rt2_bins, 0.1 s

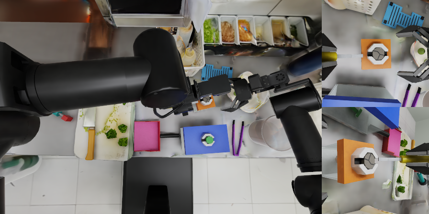R 418 -241 77, -19 80 -57, 97 22 -1, 92. L 382 -95 162, 5 -26 -96, -97 -23 1, 16. Camera 293 -6 707, 14 -1 -99, 0 -100 1

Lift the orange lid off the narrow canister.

0 128 128 128 128 128 128 36 128 128 128 128 128 128 255
